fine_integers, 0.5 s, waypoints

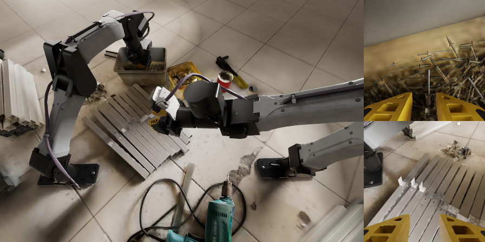R 129 70 182, 24 89 -39, 97 -26 0, 26. L 506 162 53, 25 -7 -96, -26 -97 0, 21. Camera -82 -4 559, 47 -2 -88, -3 -100 1
12926,7047,18248,-17323,-13211,-11371,2599,50565,16208,5340,30515,-4022,4103,2088

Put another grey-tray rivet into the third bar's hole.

12920,7037,18223,-17342,-13206,-11378,2686,50100,16109,3968,30520,-4113,3567,2124
